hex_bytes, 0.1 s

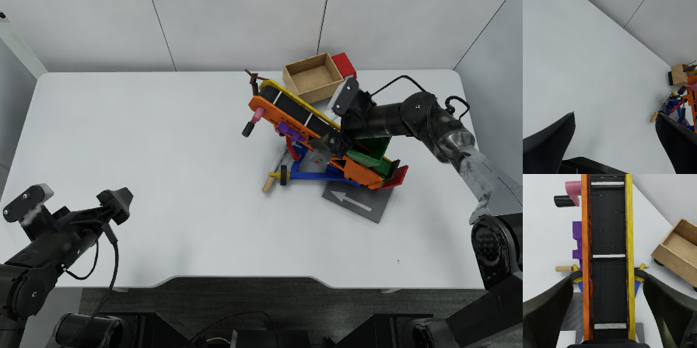R 118 673 399, -62 71 33, 46 -1 89, 78. L -272 590 197, 11 72 69, 82 -45 34, 90. Camera 847, -2 92 40, 100 2 0

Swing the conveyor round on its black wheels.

8008008008008008005FD800800800800800800194
